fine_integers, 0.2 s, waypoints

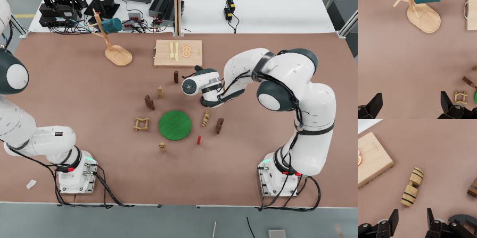R 475 -130 77, 60 -20 -77, -55 -81 -21, 50. L 534 473 496, -4 2 -100, -4 -100 -2, 90. Camera -281 -27 1123, 44 2 -90, 2 -100 -1
47451,-13008,7718,-27940,9639,-10580,4962,53381,47257,49594,-31167,590,571,8957

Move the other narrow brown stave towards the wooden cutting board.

46707,-17392,7623,-27793,12639,-8481,5033,53380,47259,49600,-31167,589,570,8960
